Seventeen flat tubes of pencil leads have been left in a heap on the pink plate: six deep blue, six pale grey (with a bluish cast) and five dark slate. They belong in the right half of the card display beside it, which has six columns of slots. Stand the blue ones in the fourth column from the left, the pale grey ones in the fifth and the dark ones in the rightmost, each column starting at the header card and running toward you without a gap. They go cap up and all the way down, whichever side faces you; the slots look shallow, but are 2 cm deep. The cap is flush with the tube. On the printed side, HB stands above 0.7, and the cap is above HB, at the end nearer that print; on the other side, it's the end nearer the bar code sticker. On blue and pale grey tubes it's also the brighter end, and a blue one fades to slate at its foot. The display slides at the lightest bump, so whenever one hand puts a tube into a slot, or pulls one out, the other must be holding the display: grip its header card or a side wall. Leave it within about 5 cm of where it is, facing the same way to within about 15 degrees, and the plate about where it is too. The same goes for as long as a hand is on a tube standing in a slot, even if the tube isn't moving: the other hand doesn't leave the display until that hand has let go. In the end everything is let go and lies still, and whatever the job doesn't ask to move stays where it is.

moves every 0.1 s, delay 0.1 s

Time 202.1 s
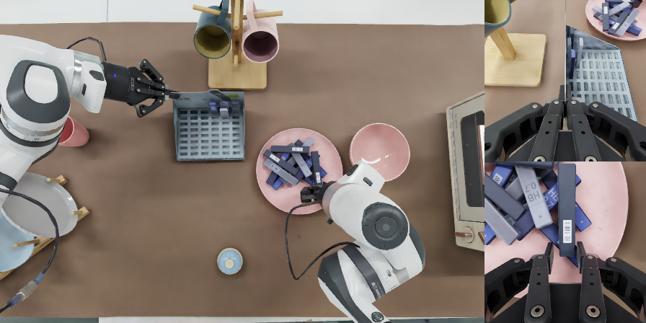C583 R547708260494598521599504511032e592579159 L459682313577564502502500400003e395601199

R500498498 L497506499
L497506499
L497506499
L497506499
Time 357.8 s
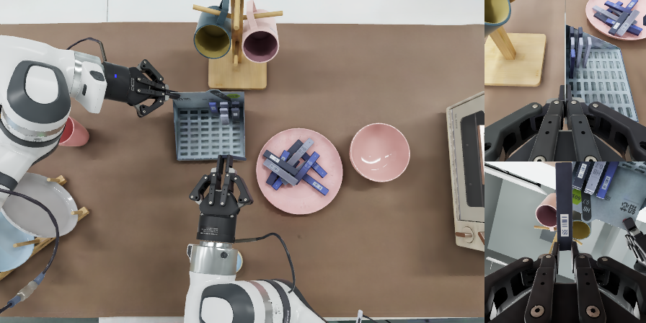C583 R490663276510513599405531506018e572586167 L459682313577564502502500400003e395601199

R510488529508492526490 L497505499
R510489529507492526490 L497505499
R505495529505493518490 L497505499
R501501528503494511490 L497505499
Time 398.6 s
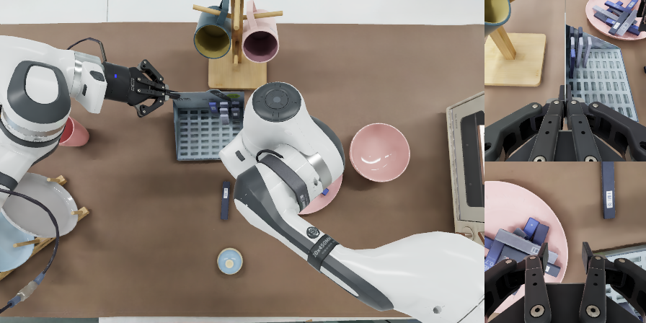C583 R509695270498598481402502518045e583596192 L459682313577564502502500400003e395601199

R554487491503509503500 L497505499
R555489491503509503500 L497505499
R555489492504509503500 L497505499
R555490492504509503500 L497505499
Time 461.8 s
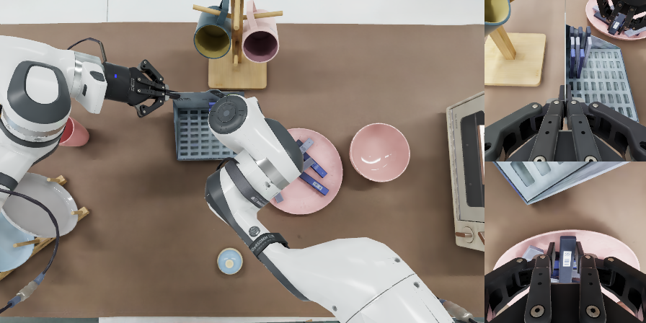C583 R517708279527596492549493587028e562605190 L459682313577564502502500400003e395601199

R506499500503505498500 L497504499
R506499499502504498500 L497504499
R505499499502502498500 L497504499
R504499498 L497504499
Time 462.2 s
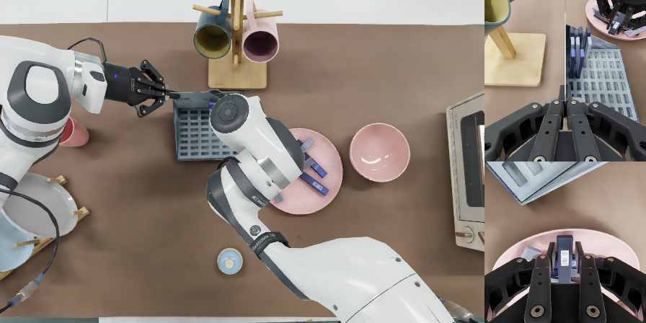C583 R518708280528596492552492585028e562605190 L459682313577564502502500400003e395601199

R502500497 L497504499
R502499497 L497504499
R502499498 L497504499
R503497499 L497504499
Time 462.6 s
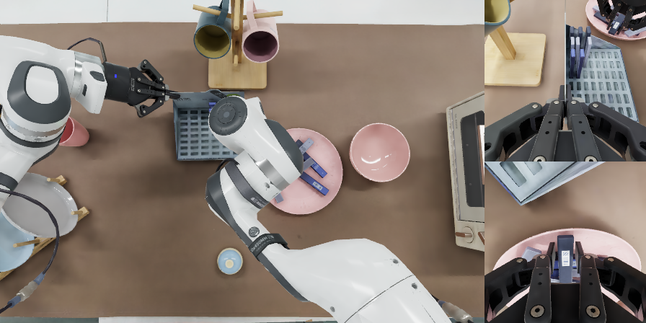C583 R518708280528596493553491585028e561605189 L459682313577564502502500400003e395601199

R503497500 L497504499
R503496500 L497504499
R502497499 L497504499
R502497499 L497504499
R502498500 L497504499
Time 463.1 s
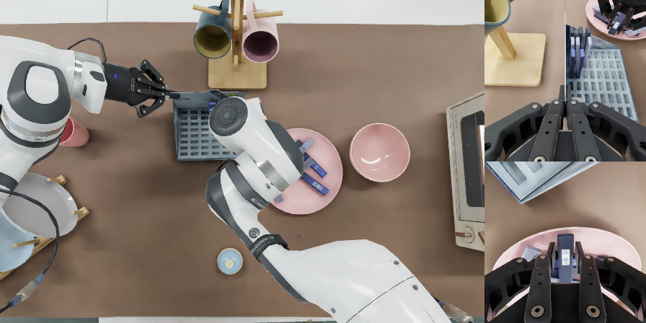C583 R518708279529596493553491585028e561604189 L459682313577564502502500400003e395601199

L497504499
L497504499
L497504499
L497504499
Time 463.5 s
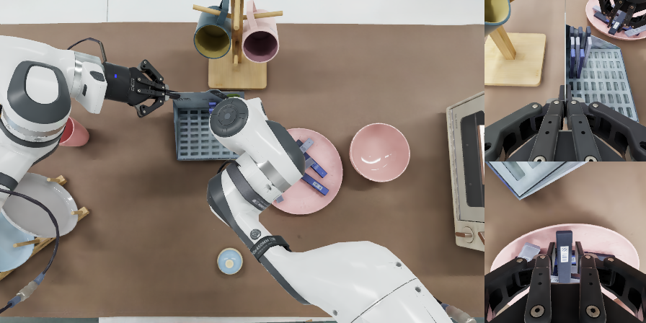C583 R519708279529595493552490585028e561604189 L459682313577564502502500400003e395601199

L497504499
L497504499
L497504499
L497504499
R499501500500500501473 L497504499
R499501500500500501473 L497504499
R500501500500500500473 L497504499
R500500500499500500483 L497504499
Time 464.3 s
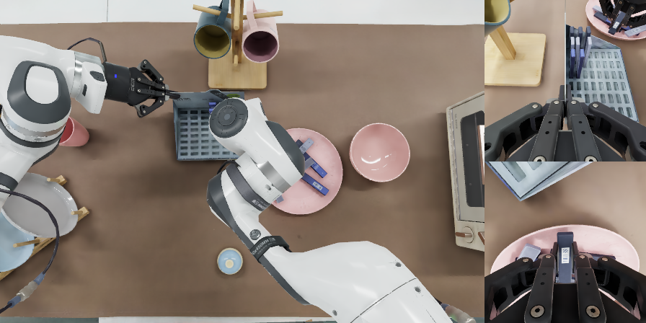C583 R519708279529596494552490585018e561604189 L459682313577564502502500400003e395601199

R500500500499500500483 L497504499
R500500500499500500483 L497504499
L497504499
L497504499
L497504499
L497504499
R500490500 L497504499
R500480500 L497504499
R497465499503501501490 L497504499
R494452498507501501490 L497504499
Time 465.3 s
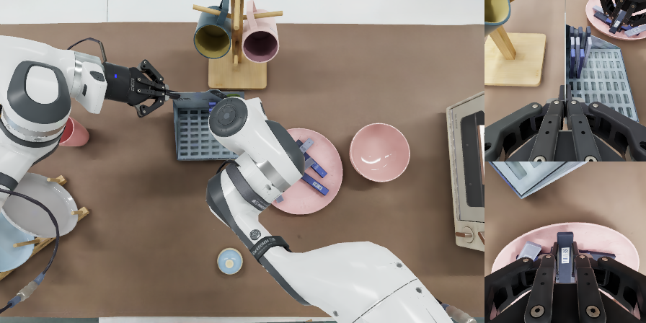C583 R519706279529595493552490585018e562603188 L459682313577564502502500400003e395601199

R489453494514503501490 L497504499
R486459489520504500490 L497504499
R483471483524505501490 L497504499
R482480480526505502490 L497504499
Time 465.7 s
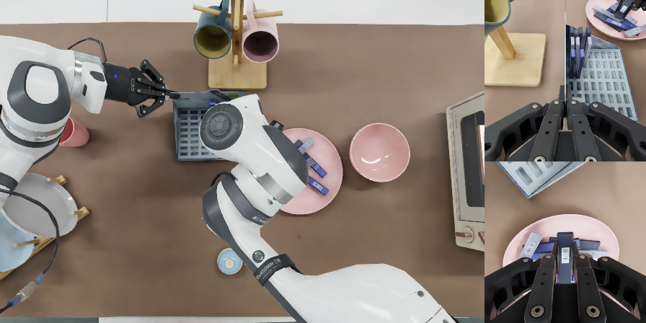C583 R515693280528596506554479582018e564598183 L459682313577564502502500400003e395601199

R485485480526505503490 L497504499
R488486482526506503490 L497504499
R489486484526506504490 L497504499
R488485485526505505490 L497504499
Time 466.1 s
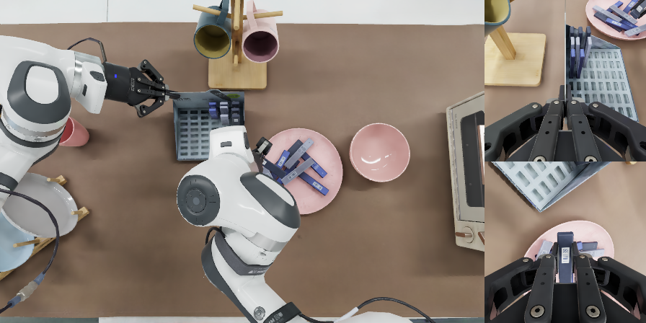C583 R507688276528591530558459571018e567591173 L459682313577564502502500400003e395601199

R487485485526505506490 L497504499
R487485485526504507490 L497504499
R487484485525504508490 L497504499
R486484485525504508490 L497504499
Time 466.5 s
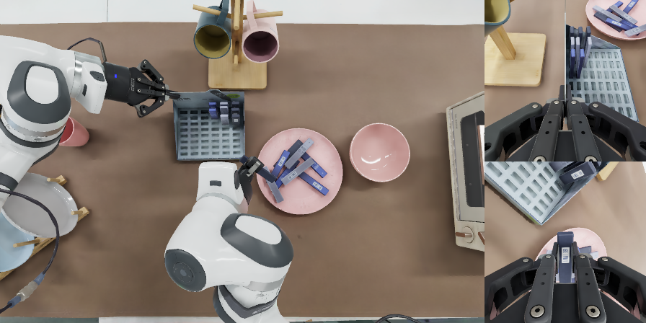C583 R502684272527581553562444554018e569587166 L459682313577564502502500400003e395601199

R486484486525503509490 L497504499
R485484487525503509490 L497504499
R485484487525502509490 L497504499
R486483487524503509490 L497504499
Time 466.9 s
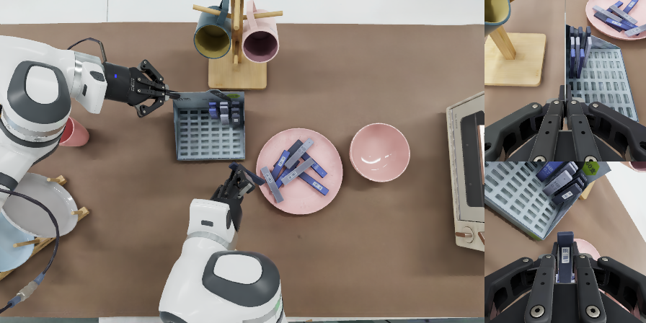C583 R495679269523565572567436536018e569586162 L459682313577564502502500400003e395601199

R487482487524503509490 L497504499
R487481487525503509490 L497504499
R488482488524502509490 L497504499
R489486490521501508490 L497504499
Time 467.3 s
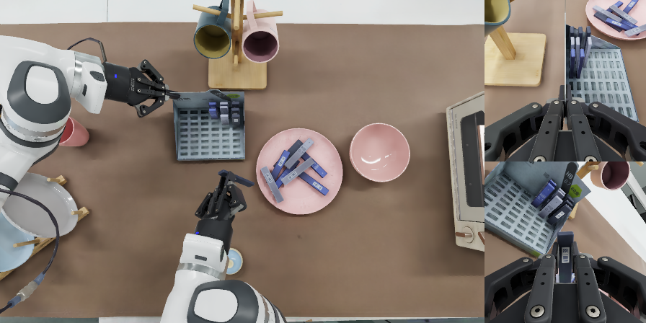C583 R490675265520546586573434518018e568586158 L459682313577564502502500400003e395601199

R490490492518501506490 L497504499
R494494497512501504490 L497504499
R494496498510501504490 L497504499
R493497499510501504490 L497504499
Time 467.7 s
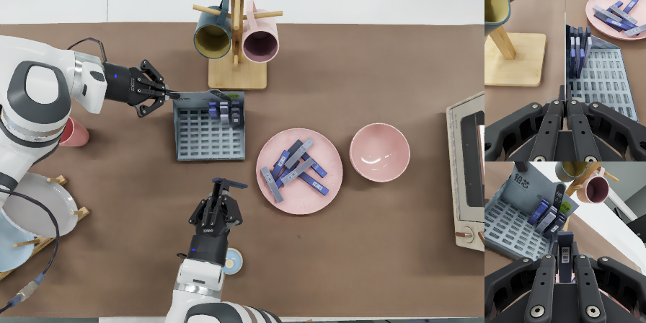C583 R487671262518533593577437508018e566586156 L459682313577564502502500400003e395601199

R492497499511501504490 L497504499
R491498498511500503490 L497504499
R491498497511500503490 L497504499
R492499498509500503490 L497504499
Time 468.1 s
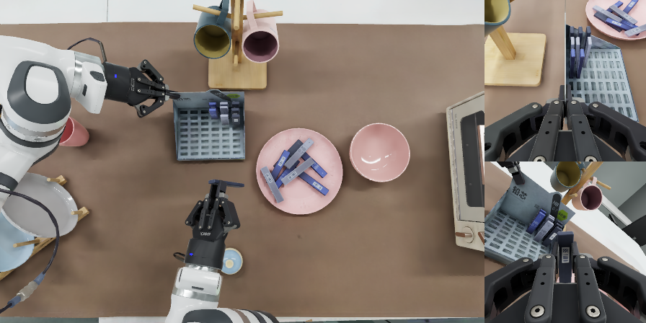C583 R485669261517525595579439502018e564587156 L459682313577564502502500400003e395601199

R494500499507501502490 L497504499
R496500500505501502490 L497504499
R497500502503500501490 L497504499
R497500502503500501490 L497504499
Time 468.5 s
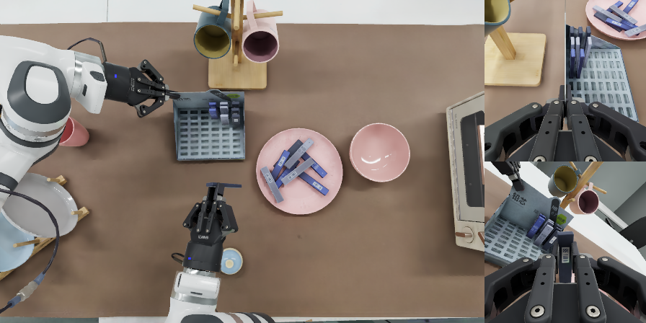C583 R484669260517521596580440499018e563587155 L459682313577564502502500400003e395601199

R497500503 L497504499
R498501502 L497504499
R498501502 L497504499
R498501502 L497504499
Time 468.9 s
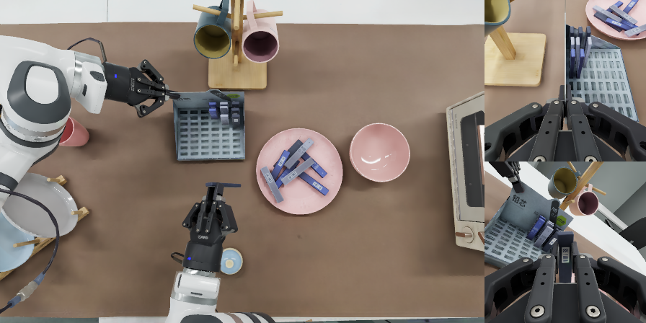C583 R484669260516520597580440499018e563588155 L459682313577564502502500400003e395601199

R498500502 L497504499
R499499502 L497504499
R499499502 L497504499
R499499502 L497504499
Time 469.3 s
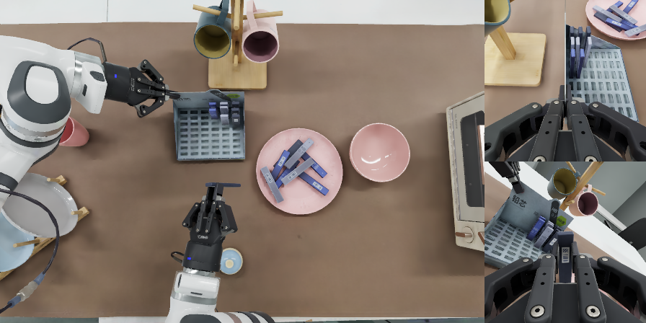C583 R484669260516519597580440498018e562588155 L459682313577564502502500400003e395601199

L497504499
L497504499
L497504499
L497504499
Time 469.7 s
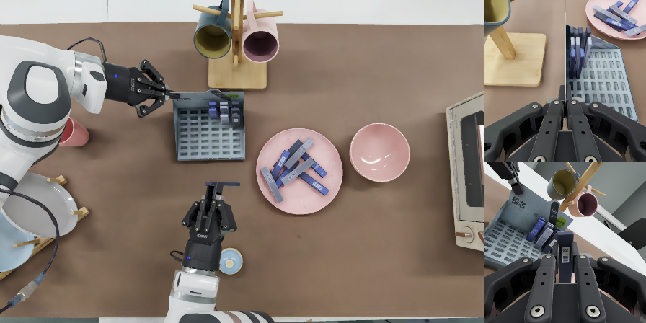C583 R484669261517518597580440498018e561588155 L459682313577564502502500400003e395601199

L497504499
R504499510502499508490 L497504499
R508498520504498515490 L497504499
R513499528505497522490 L497504499
R517502532505496524490 L497504499
R521504533504496525490 L497504499
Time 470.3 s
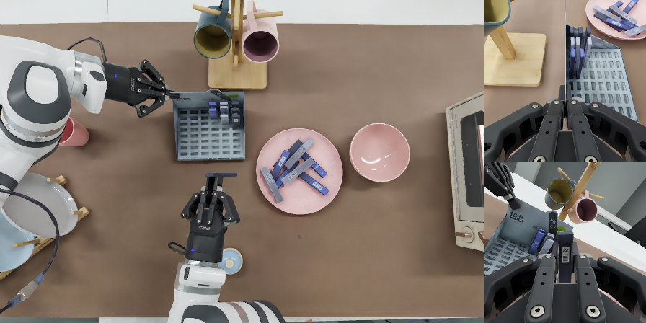C583 R484667267512514598588453495018e562588156 L459682313577564502502500400003e395601199

R522504531503495526490 L497504499
R521503531503495526490 L497504499
R521502531502495526490 L497504499
R519503530501496523490 L497504499
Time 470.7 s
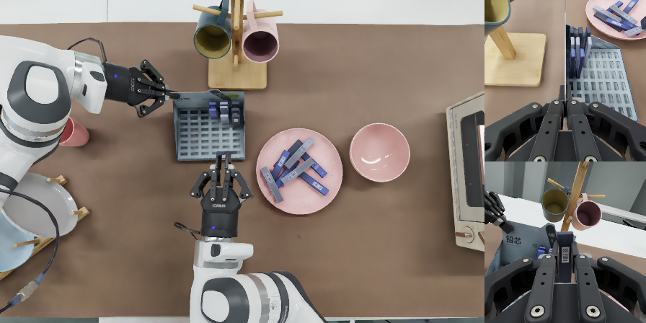C583 R489666278505508600598478497018e563588160 L459682313577564502502500400003e395601199

R515504527500496518490 L497504499
R512505522499497513490 L497504499
R507509518499498508490 L497504499
R503512514498499505490 L497504499
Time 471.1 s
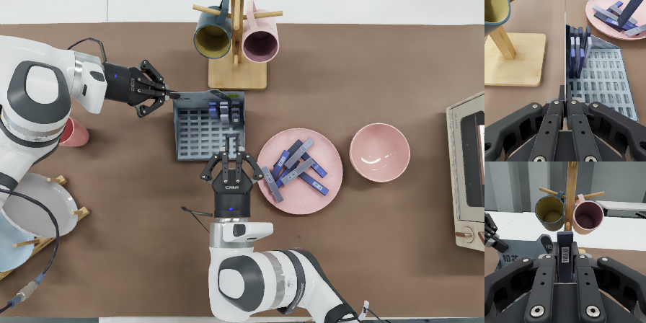C583 R493666287500506600600496500018e564588162 L459682313577564502502500400003e395601199

R500513513498499503490 L497504499
R499512512498499502490 L497504499
R499509510 L497504499
R500509510 L497504499
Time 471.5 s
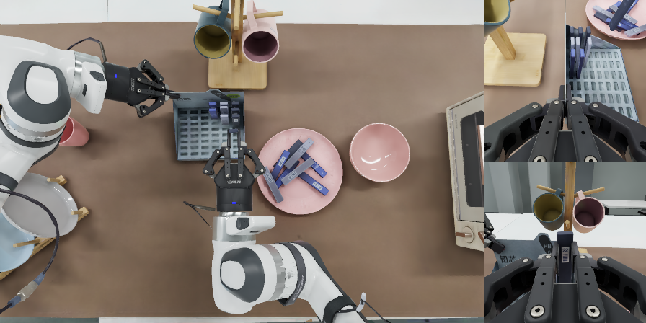C583 R493668289499506600600498501018e563590164 L459682313577564502502500400003e395601199

R500509509 L497504499
R501510510498499502490 L497504499
R501510509498499502490 L497504499
R501509508497499501490 L497504499
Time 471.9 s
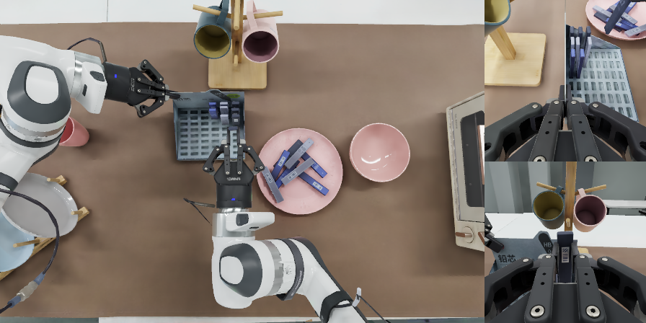C583 R493670291499505600600498501018e561591165 L459682313577564502502500400003e395601199

R501507506497499501490 L497504499
R501504505 L497504499
R501503504 L497504499
R501503504 L497504499
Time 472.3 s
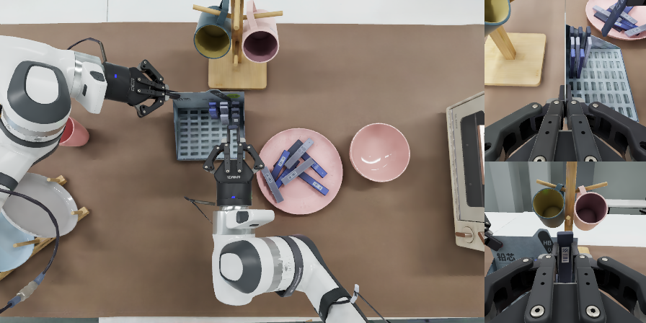C583 R493671292499506600600498501018e560591165 L459682313577564502502500400003e395601199

R501503503 L497504499
R502502503 L497504499
R501501502 L497504499
L497504499
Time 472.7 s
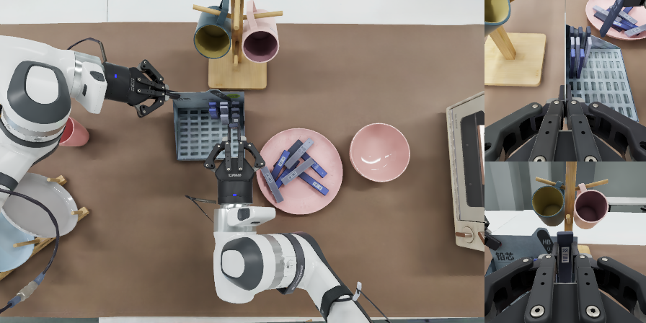C583 R494672293499507600600499502018e561591166 L459682313577564502502500400003e395601199

R499500498 L497504499
R498500497 L497504499
R499500498 L497504499
L497504499
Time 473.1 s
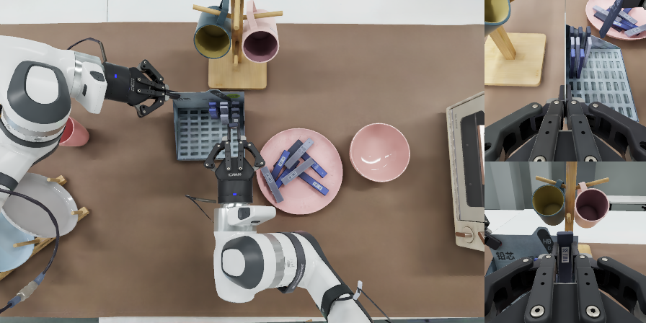C583 R493672293498508600600499502018e561591166 L459682313577564502502500400003e395601199

R502499500 L497504499
R502499500 L497504499
R501499499 L497504499
L497504499
